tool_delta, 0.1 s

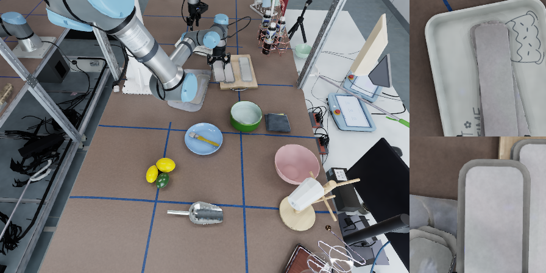R 83 925 1156, 0 100 -1, 100 0 8, 75. L -75 887 1559, 0 100 -1, -56 -1 -83, 68. Camera 1007, 0 83 56, 100 0 0

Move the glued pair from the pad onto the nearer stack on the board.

R503509497500500499498 L500500500500500500499
